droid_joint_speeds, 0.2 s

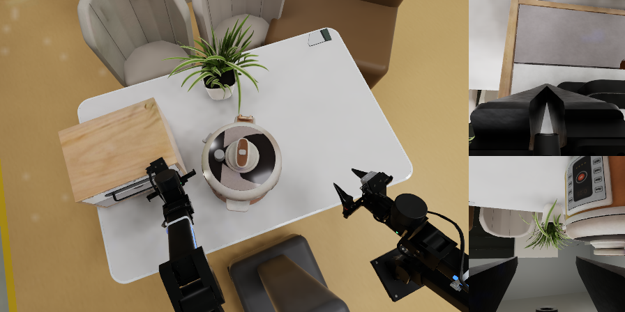R joints 10 43 14 6 -1 -3, 286 -206 304, 87 20 -44, -22 97 0, 70. L joints 0 130 76 6 -3 -6, 540 285 155, 66 10 -74, -13 99 1, 0. Camera 271 151 1064, 26 -11 -96, -39 -92 0

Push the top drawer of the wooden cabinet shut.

[0.00, 0.00, 0.00, 0.00, 0.00, 0.00, 0.15, 0.00, -0.50, -0.71, 0.19, -0.02, -0.02, 0.85]
